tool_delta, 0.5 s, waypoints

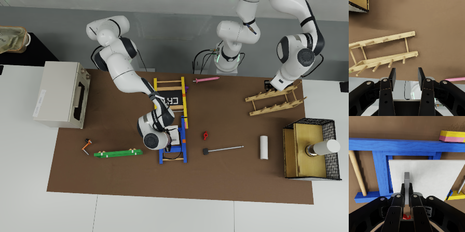R -29 1364 234, 21 96 16, -10 -14 99, 8. L 511 1155 472, 0 100 0, -100 0 -2, 43. Camera 1449, 0 96 27, 100 0 0

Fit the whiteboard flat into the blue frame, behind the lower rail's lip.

R501489525499498505492 L500500500500501500499
